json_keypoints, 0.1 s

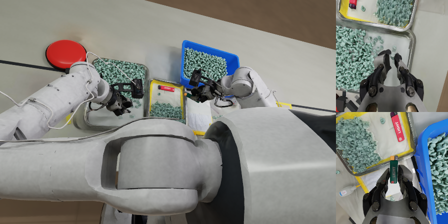R 424 -38 65, 18 46 -87, 93 -36 0, 20. L 316 258 68, 11 -61 -79, -98 -17 0, 9. Camera -63 317 802, 45 -27 -85, -2 -96 29
{"right": {"points": [402.7, -93.3, 169.6, 405.2, -30.5, 65.4, 442.9, -44.9, 65.5]}, "left": {"points": [303.1, 330.7, 162.2, 302.2, 255.5, 67.6, 330.6, 260.5, 67.7]}}

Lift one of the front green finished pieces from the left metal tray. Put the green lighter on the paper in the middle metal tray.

{"right": {"points": [420.4, -39.6, 172.0, 419.1, 22.2, 67.8, 451.5, 13.8, 67.8]}, "left": {"points": [303.3, 330.6, 162.2, 305.8, 256.1, 67.6, 327.1, 259.8, 67.7]}}
